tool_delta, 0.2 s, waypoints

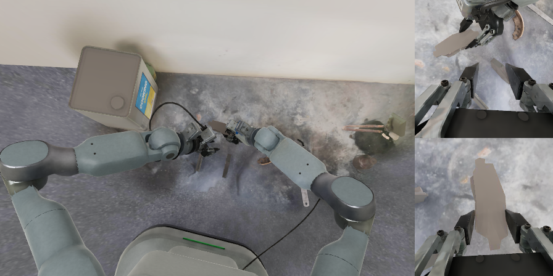R 83 1211 202, -43 87 26, 51 0 86, 46. L 27 1072 120, 54 84 7, 52 -26 -82, 39. Camera 1268, 0 99 14, 100 0 0

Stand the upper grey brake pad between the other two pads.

R502497495499502496455 L500500500500500500499
